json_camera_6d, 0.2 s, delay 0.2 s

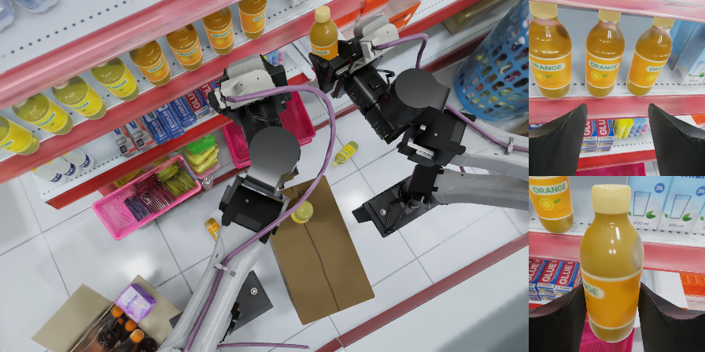R 108 -226 573, -54 -82 18, 84 -54 6, 44. L -32 -173 509, -31 -94 13, 94 -32 -12, 58. Camera 1229, 0 -21 -98
{"right": {"position": [0.108, -0.226, 0.573], "rotation": [-0.048, -0.186, -0.981, 0.842, -0.536, 0.061], "gripper": 0.044}, "left": {"position": [-0.032, -0.173, 0.509], "rotation": [-0.155, -0.081, -0.985, 0.938, -0.324, -0.121], "gripper": 0.058}}

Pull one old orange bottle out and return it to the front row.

{"right": {"position": [0.110, -0.240, 0.559], "rotation": [-0.008, -0.201, -0.980, 0.865, -0.492, 0.094], "gripper": 0.000}, "left": {"position": [-0.042, -0.182, 0.536], "rotation": [0.144, 0.050, -0.988, 0.869, -0.485, 0.102], "gripper": 0.058}}
